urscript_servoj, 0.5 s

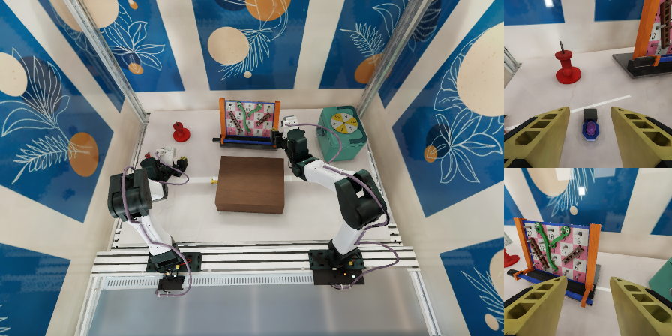R joints 26 100 56 29 12 5, 479 -120 198, 94 20 -26, 20 -98 -3, 55. L joints 15 108 34 51 30 12, 433 334 73, 90 -27 -35, -28 -96 1, 53. Camera -146 7 973, 50 0 -87, -2 -100 -1
servoj([0.4471, 1.7399, 0.9828, 0.4983, 0.2177, 0.0949]) # right
rq_move(105) # right
servoj([0.2698, 1.8765, 0.5855, 0.8888, 0.5194, 0.2063]) # left
rq_move(108) # left

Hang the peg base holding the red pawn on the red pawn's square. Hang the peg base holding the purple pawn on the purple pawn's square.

servoj([0.2820, 1.6625, 0.7692, 0.7124, -0.0063, 0.0042]) # right
rq_move(103) # right
servoj([0.2743, 1.8746, 0.5589, 0.9174, 0.5205, 0.2275]) # left
rq_move(105) # left
